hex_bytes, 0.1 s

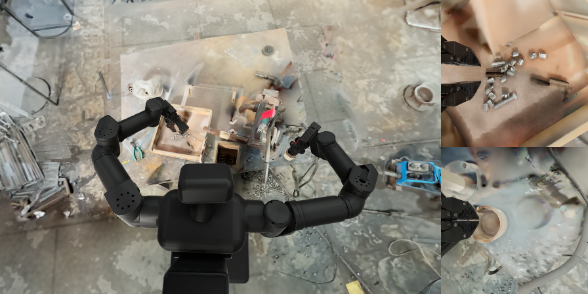R 428 1170 337, 0 100 0, 75 0 -66, 3. L -251 1208 503, 0 100 0, -69 0 -72, 26. Camera 1254, 1 95 30, 100 -1 0

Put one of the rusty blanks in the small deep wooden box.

800800800800800800FFF80B80A81F800800800D7E
